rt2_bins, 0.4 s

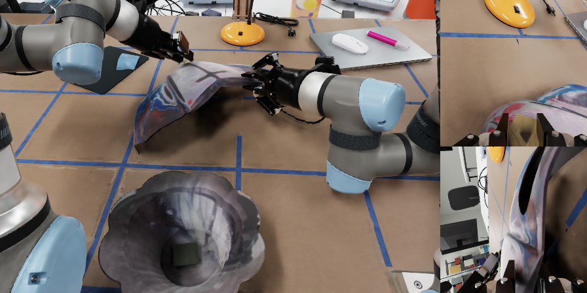R 507 -15 87, 67 66 -34, -33 -15 -93, 22. L 600 143 86, 46 -57 -68, -36 -82 44, 30. Camera -68 11 481, 68 5 -73, 6 -100 -1

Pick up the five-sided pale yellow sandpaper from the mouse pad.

0 128 128 128 128 128 128 254 121 122 132 137 117 127 255
